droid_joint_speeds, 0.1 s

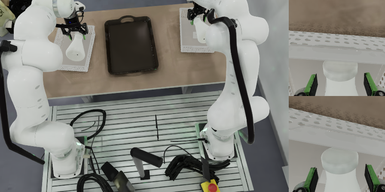R joints 9 33 -9 -86 3 108 -10, 651 -409 38, -18 -3 -98, 18 -98 0, 73. L joints -14 27 7 -95 -4 112 -1, 613 323 36, -18 2 -98, -7 -100 -1, 74. Camera -268 0 1120, 40 -3 -92, -10 -99 -2

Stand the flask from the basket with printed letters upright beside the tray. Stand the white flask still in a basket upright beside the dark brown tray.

[0.00, 0.00, 0.00, 0.00, 0.00, -0.01, 0.00, 0.10, 0.00, 0.01, 0.00, 0.01, 0.00, 0.00, 0.00, 0.10]
